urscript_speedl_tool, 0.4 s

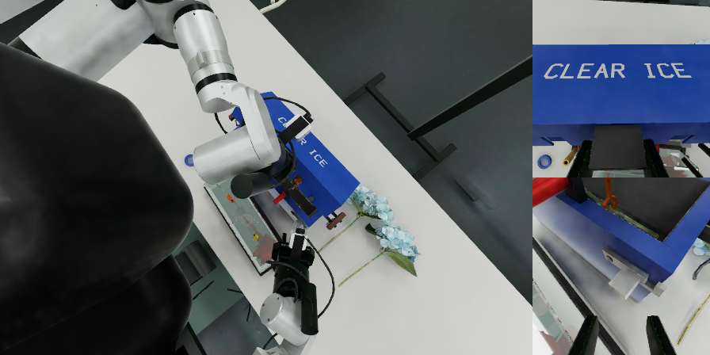R 80 755 -22, 12 70 70, 99 0 -17, 43. L 31 577 180, 31 92 26, 66 0 -75, 40. Camera 894, 0 98 22, 100 0 0

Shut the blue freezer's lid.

speedl(in_tool([0.000, 0.000, 0.000, 0.00, 0.00, 0.00]), a=5) # right
rq_move(128) # right
speedl(in_tool([-0.048, 0.000, 0.014, 0.00, -0.05, 0.01]), a=5) # left
rq_move(155) # left
